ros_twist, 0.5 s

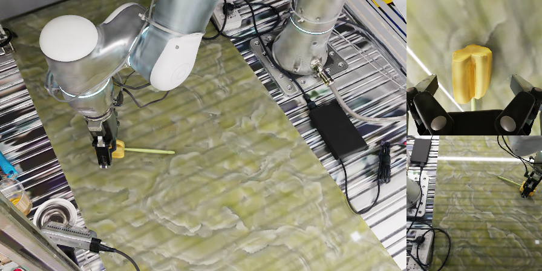R 611 40 25, -1 0 -100, -49 -87 0, 93. Camera 650 550 999, -24 -39 -89, -88 47 3

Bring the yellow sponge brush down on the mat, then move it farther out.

twist: {linear: {x: -0.002, y: 0.000, z: 0.146}, angular: {x: 0.00, y: 0.00, z: 0.00}}
gripper: {position: 0.093}
